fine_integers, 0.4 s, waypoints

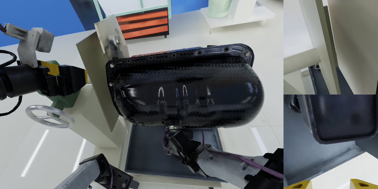R 251 21 348, 42 10 -90, 90 10 43, 29. L 188 352 842, 84 1 -54, 1 -100 -1, 94. Camera 45 29 1031, 50 40 -76, 41 -89 -20
25138,2125,34800,18845,21277,5284,2864,18805,35244,84205,-27509,-79,-14971,9440

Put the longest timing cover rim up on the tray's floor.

24418,6963,30796,17204,21688,5532,2762,18805,35239,84209,-27509,-76,-14975,9440
